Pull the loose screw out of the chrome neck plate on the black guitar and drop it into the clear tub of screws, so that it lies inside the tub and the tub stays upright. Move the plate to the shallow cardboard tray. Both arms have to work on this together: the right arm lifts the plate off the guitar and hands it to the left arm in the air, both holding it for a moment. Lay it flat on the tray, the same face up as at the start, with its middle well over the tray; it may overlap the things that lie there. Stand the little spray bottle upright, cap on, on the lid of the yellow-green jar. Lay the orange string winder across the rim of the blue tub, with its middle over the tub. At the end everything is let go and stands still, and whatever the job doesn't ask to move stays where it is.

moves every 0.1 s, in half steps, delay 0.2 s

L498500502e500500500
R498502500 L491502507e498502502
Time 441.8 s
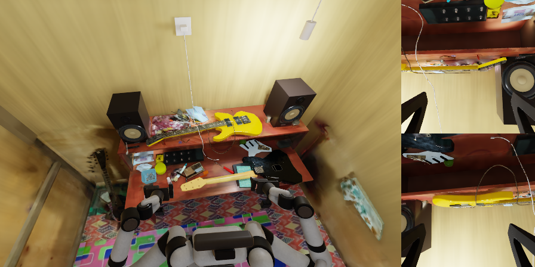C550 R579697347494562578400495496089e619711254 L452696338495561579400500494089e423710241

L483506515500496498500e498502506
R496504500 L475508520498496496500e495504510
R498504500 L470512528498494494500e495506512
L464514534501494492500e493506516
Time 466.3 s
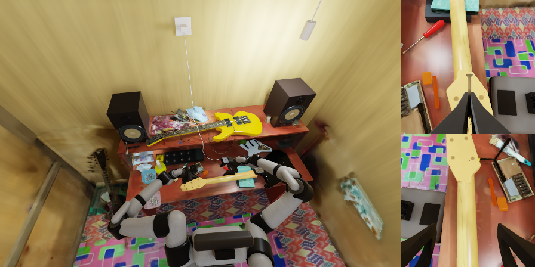C550 R541746381436575487480499598065e606663318 L493748368574566508511500401003e416691288

R559516518506500476500 L425528483501504512497
R559518516504500476500 L427526483501504510497
R559518514504500476500 L425528483499504510497
R561518514506500476500 L423528483499504510497
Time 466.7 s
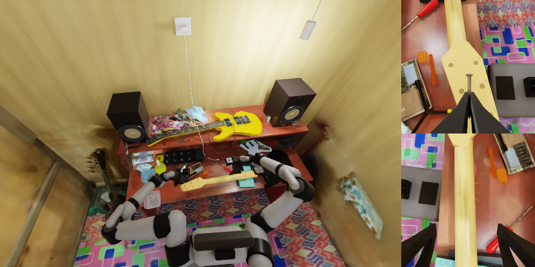C550 R553750385448585490480499598065e605660318 L480753365571571506507501400003e414685283

R561518516506500476500 L425526483501504510497
R561518518506500474500 L425526483501506512497
R559516520506500474500e500504502 L425526483499506512497
R559516520506500476500e504508500 L425524483499504510497
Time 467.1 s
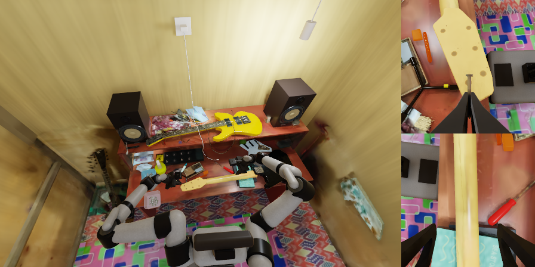C550 R565755387462592492480500598065e604659318 L466758361566575503504501400003e413682280

R557516518506500478500 L427526481499504510497
R559522512504500476500 L427528481499506510497
R561524512504500476500 L429530481501506510497
R559522516506500476500e502512504 L429532481501504510497
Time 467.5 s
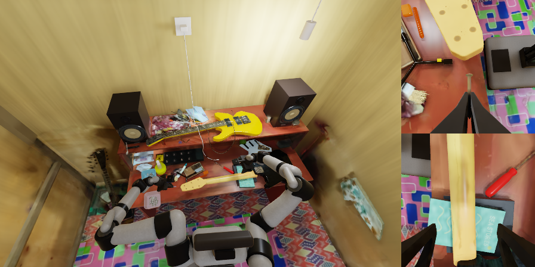C550 R577758391478598496480500598065e604660319 L452763358562578500500501400003e413681278

R561522516506502476500e506516502 L431536481499504510497
R557522514506500478500 L433538481499504510497
R559520516506500478500 L437542482499506508497
R561520518506500476500 L441544482499506508497
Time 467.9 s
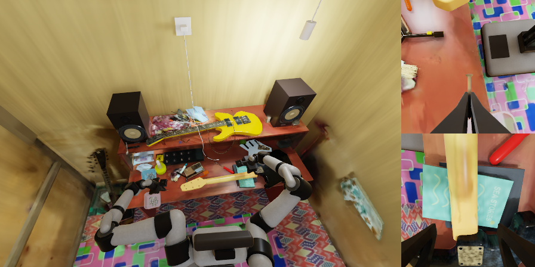C550 R588762393494600499480500598065e603662320 L438769354557582499497501400003e412682278

R561520516506500476500e502520506 L445546484499504508497
R559522514504500476500e506524504 L447548484500504506497
R533514508503502486500 L469530490
R530512506501500488500 L475530488500502504497
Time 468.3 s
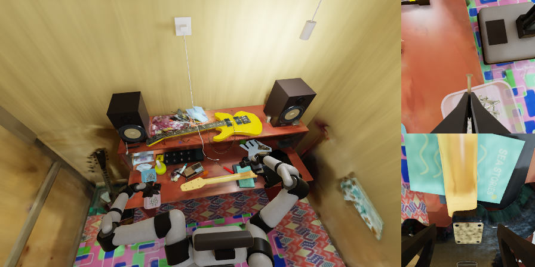C550 R601766397511599503480499598065e603664322 L426777351552585497493501400003e412687278

R533510508503498486500 L471530492500506504497
R537512509503500484500 L465532491500504506497e502536498
R524510504503500490500e508516499 L482522493
R518506505503500492500e510516497 L491520489
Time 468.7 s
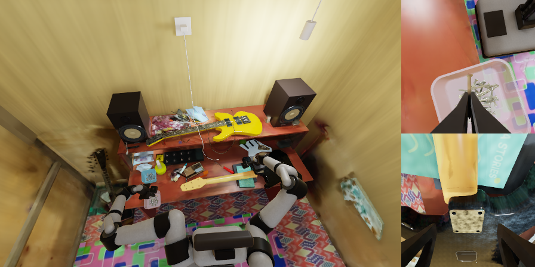C550 R607768398519598504481500598065e603667323 L419783350549587496492501400003e413692279

R516504505502500494500 L487520491
R522506506501500492500 L480518493500500502497
R518504505500500494500 L486514495
R514504505500500494500 L488512497500502502497
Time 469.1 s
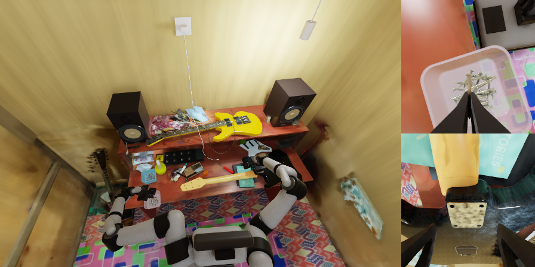C550 R610769399524597506480499598065e603669323 L417786348549587496491500400003e413696279

R514504503500500494500 L486512497
R516504503500500494500 L488512497500502504497
R516504503500500494500e506512498 L488512495
R510502503e506510496 L492508497
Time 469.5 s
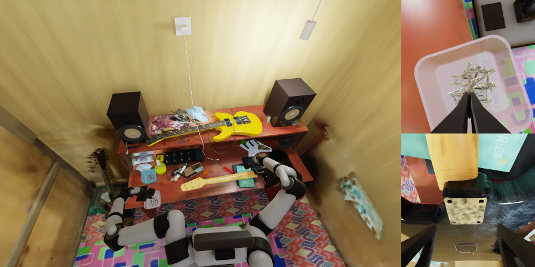C550 R613770400526596506480499598065e603670323 L415788348548587495490500401003e413698279

L494504500
L498504500
hold
L496502498
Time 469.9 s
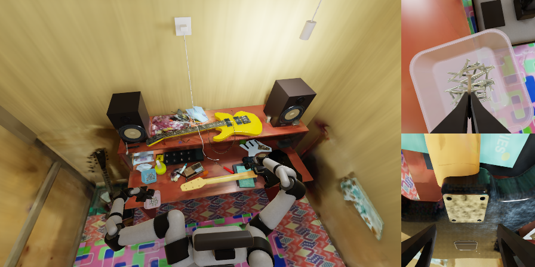C550 R614771400528596506480500598065e603671323 L414789348548588495490500401003e414699279

hold
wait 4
R500506500502500498500 L500500502502500500522
R500512500 L500500500502500500522
R498514498 L502500500500500500517
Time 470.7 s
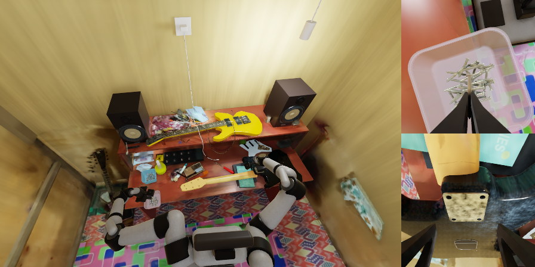C550 R614770400529595506481499598065e604671323 L414789347548588495489500401007e414699279

R496516498500496498500
R498516502
R496512502
R496514502
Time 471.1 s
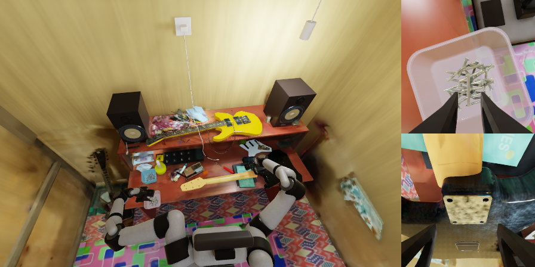C550 R615773400530595506480500598065e604673324 L414789347548588495489500401024e414699279

R496514504
R496512502
R494514502
R494514504502498498500
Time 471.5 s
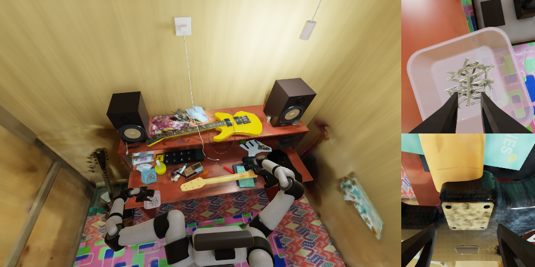C550 R615775399530595506480500598065e603674324 L414789347548588495489500401024e414699279

R494512502
R494514500
R494514502
R494514502
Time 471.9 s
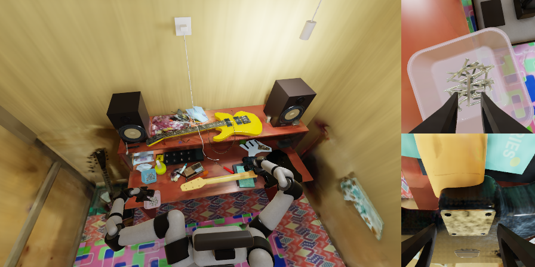C550 R615777400531595507480499598065e603676325 L414789347548588495489500401024e414699279

R500500500
R500500500
hold
hold
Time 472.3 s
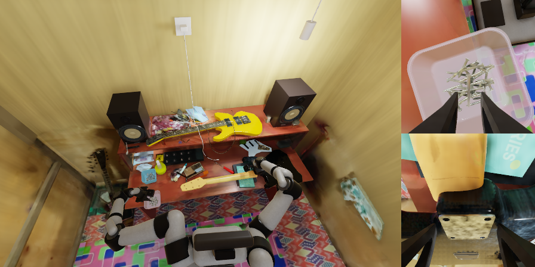C550 R614778400531595507480499598065e603676325 L414789347548588495489500401024e413698279

R498502500500500500460 L506480500500500500540
R500502500500500500460 L512462501500500500540
R498498502502500500460 L522454508502504500528
R498498500502500500460 L527456516502506502508
R500476502502498500460 L539464519502508500500
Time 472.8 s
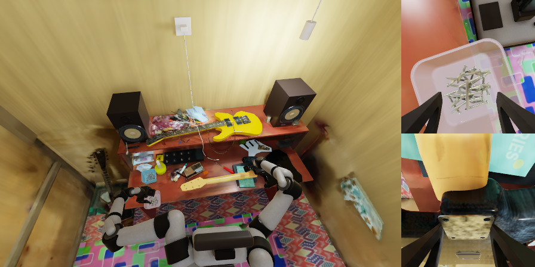C550 R615778399531595506481500598050e603675325 L417784347547588494488499401064e413694278

R500454502502498500460 L545470519502508500500
R486442501504488500490 L545472517500510500500
R464448495506478498490 L545472517500510500500
R443468488506468498490 L543472517500510500500
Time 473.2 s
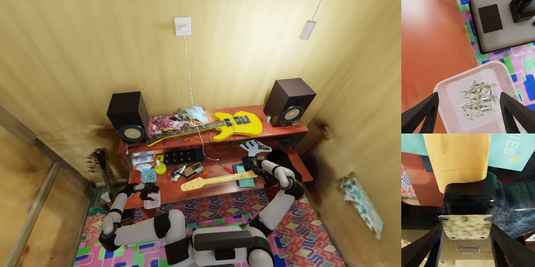C550 R614771399532594509477499597050e604671323 L426777351547588492482500402065e412690279

R435480485508464499490 L547474515500512500500
R435480487510462499490e514474479 L547476515500512502500
R433480487510462499490e514478479 L547476517500512502500
R433480487510464499490 L547474517500512500500
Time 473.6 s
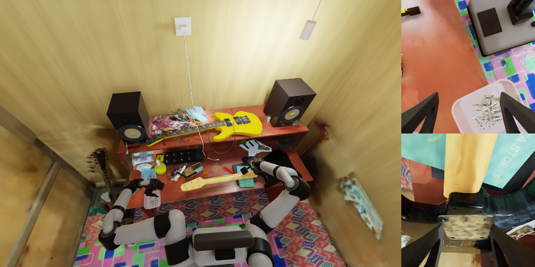C550 R602767396530593520453496588050e604663320 L435772354545588489475501403065e412688280

R429478489510462499490 L545474517500512500500
R431478489512462499490 L547474517500512500500
R435482485510462499490 L547474517500512502500
R433484483508464497490 L547474517500512502500
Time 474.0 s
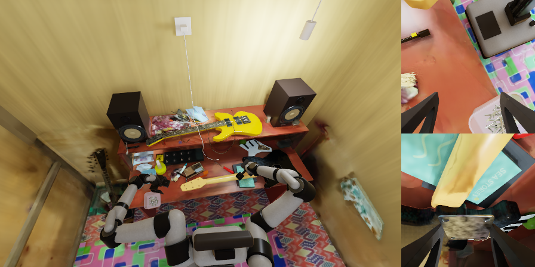C550 R587764393523591534432490572050e605659317 L444767358544588486468501405065e413689282

R433484485508462497490 L547474517500512500500
R429482485508460497490e498488494 L547476515500512500500
R429482485508462497490e500492494 L549476516500512500500
R429484481508462499490 L549474518500512502500
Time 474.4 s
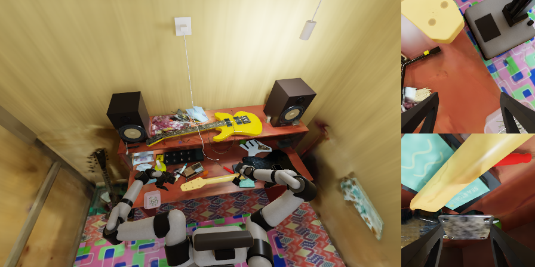C550 R574761390515588545415489551050e604655317 L453761361543589482461500408065e414691285

R431486479508462499490 L547474517502512502500
R427484483508460499490 L549474518502512500500
R427482483508460497490 L549474518500512500500
R429486479508460497490e502502498 L549474518500512500500e516492533
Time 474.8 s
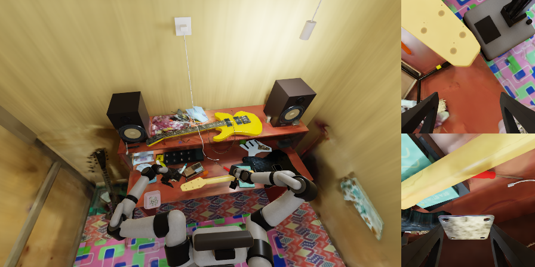C550 R560758387503585553404487526050e603653316 L462756365541589480454501411065e416693289

R429488477508460497490e508510499 L549474518500512500500e518484535
R431490477506464498490 L542470525502510502500
R434494475504464496490 L542466527504510502500
R433492477506464498490 L547474519502512502500
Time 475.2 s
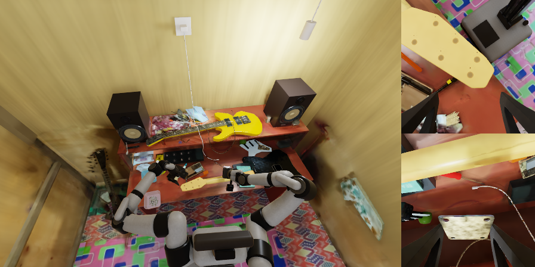C550 R545754383490581558401489497050e603654316 L472751368539589476447500415065e419693295

R436492475506464496490e504520504 L545478515500510502500e523482538
R432492475506462496490 L547476517500510500500e525472540
R433492477506462498490 L546466525502510500500
R431494477506462496490e489514513 L548464527504510498500
